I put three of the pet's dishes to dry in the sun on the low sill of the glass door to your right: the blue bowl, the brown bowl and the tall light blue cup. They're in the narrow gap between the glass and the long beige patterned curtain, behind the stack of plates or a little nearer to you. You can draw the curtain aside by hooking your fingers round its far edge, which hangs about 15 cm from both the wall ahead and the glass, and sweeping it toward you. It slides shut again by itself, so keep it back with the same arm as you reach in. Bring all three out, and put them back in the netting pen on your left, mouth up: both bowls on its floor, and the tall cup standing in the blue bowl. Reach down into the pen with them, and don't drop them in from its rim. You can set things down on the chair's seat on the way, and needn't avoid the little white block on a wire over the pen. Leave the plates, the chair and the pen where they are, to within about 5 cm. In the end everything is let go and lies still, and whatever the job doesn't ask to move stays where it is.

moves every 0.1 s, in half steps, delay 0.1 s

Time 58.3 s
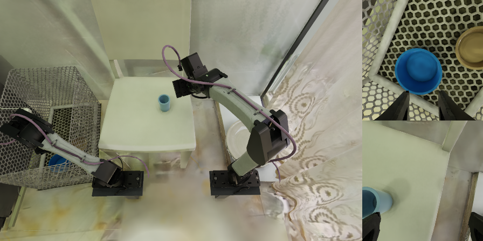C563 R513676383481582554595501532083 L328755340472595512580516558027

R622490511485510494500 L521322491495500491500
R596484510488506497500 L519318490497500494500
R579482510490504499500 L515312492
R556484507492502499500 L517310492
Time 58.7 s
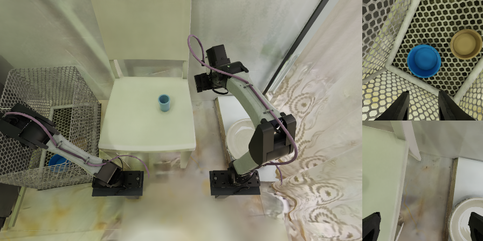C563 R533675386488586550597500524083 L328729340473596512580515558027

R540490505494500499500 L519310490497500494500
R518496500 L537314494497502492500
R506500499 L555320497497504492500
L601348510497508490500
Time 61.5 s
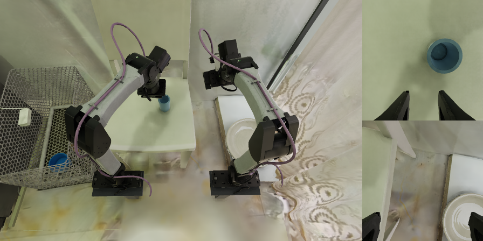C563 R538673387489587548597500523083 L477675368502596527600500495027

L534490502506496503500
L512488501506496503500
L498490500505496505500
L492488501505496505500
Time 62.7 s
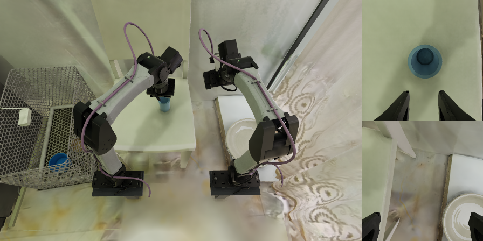C563 R538673387489587548597500523083 L482674369500595530600501497027

L498494498
L498494498
L500494498
L500496498
hold
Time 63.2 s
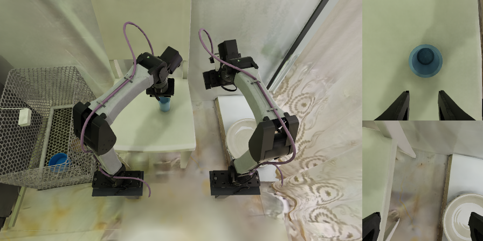C563 R538673387489587548597500523083 L482674369500595531600501498027

hold
hold
hold
L501516504498500500540
L503530510498502500540
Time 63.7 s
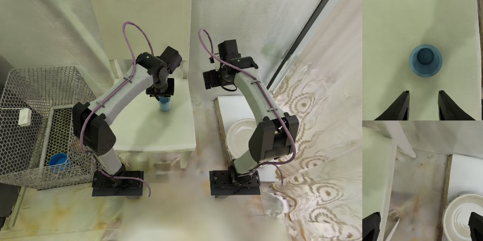C563 R538673387489587548597500523083 L482673369500595531600501498046

L504560519498502500538
L507586527498504500517
L509600529498504500509
L510600533
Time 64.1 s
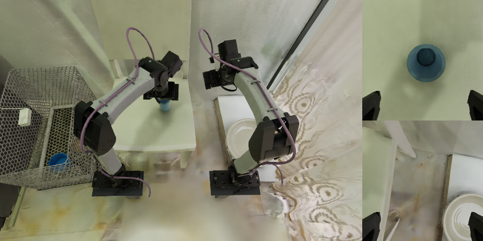C563 R538673387489587548597500523083 L481682370499595530600502497083

L512596530
L511592526
L509576521
L508566517
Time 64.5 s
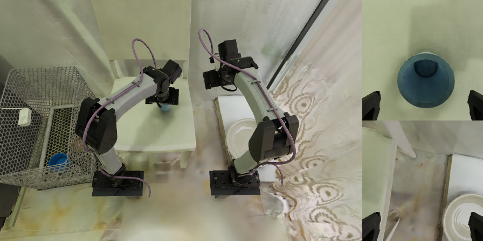C563 R538673387489587548597500523083 L482693372499595530600502497083

L506550515
L505540511
L503534508
L500532504494504501500
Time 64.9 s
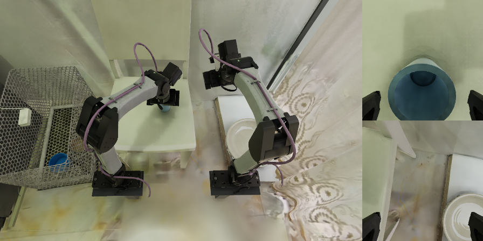C563 R538673387489587548597500523083 L483695373501595532600500497083

L498534502494504501500
L498534500492504501500
L498530500494502501500
L500518500
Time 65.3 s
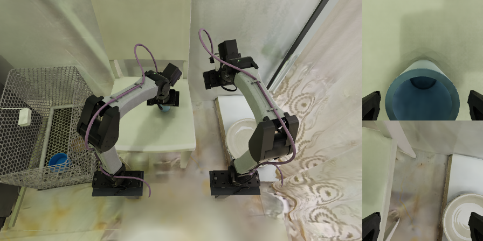C563 R538673387489587548597500523083 L482698374500595530600501496083

L502506500
hold
hold
hold
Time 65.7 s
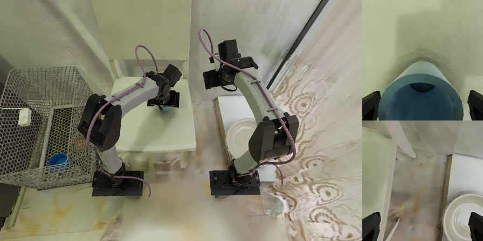C563 R538673387489587548597500523083 L483699374501595530600500496083

hold
L498498498500500502460
L498498498500500502460
L498498498500500502460
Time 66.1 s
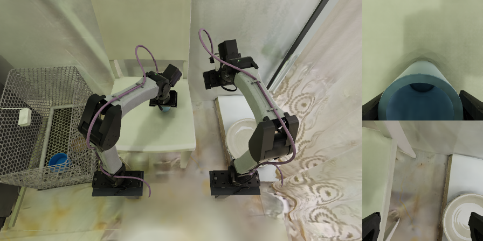C563 R538673387489587548597500523083 L483699374501595530600500496054

L498498498500500502460
L498498498500500502460
L498498498500500502460
hold
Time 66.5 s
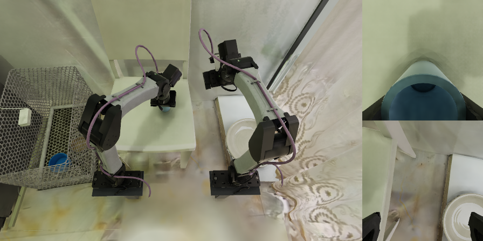C563 R538673387489587548597500523083 L483699374501595530600501496054

hold
hold
hold
hold
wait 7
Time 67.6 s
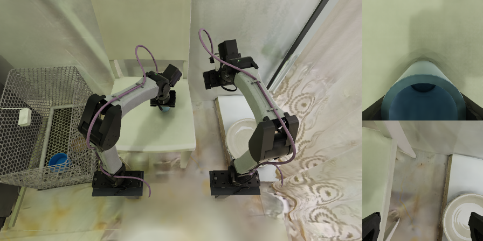C563 R538673387489587548597500523083 L482699374500595530600502496054

L504498502
L504498502
L504498502
L504500502
L504500502
L504500502
L502480502
L501462504
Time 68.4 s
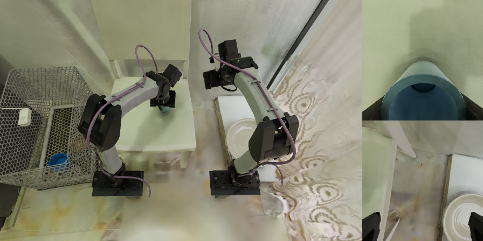C563 R538673387489587548597500523083 L482699374499596530600502496054

L488428501500496498490
L472406495498492500490
L418418482496476501490
L364432473496460501490
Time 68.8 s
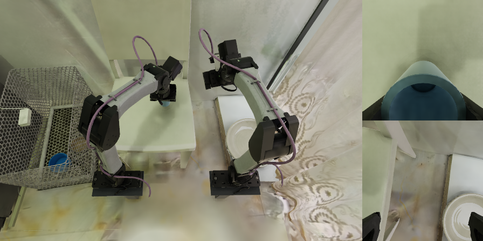C563 R538673387489587548597500523083 L481687377501595532600500498054

L325458464494448501490
L315476461494442501490
L321492462494442501490
L327498465494444501490
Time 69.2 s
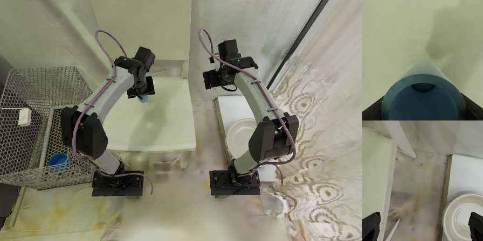C563 R538673387489587548597500523083 L453680374491595529596500528054

L331496467496446500490
L333492467498446500490
L337492466498448500490
L341494466498452500490
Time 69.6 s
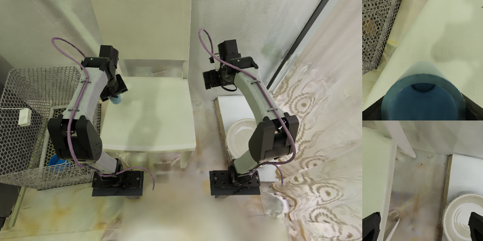C563 R538673387489587548597500523083 L423679371482595524581501559054

L345492467498452500490
L344490471500452498490
L347498465500452498490
L350508455498450498490
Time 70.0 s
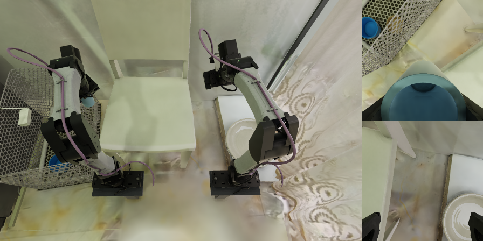C563 R538673387489587548597500523083 L395678365474595517558501581054

L356514442499450496490
L356512438500448498490
L357514434502446498490
L357514434504446499490
